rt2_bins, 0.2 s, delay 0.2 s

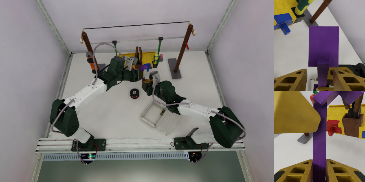R 315 -32 201, 72 66 -23, 61 -75 -26, 13. L 340 -8 242, 39 -77 -50, -52 -64 57, 31. Camera -172 10 950, 50 0 -87, -1 -100 -1

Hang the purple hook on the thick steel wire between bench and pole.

0 128 128 128 128 128 128 255 129 126 125 129 128 128 170
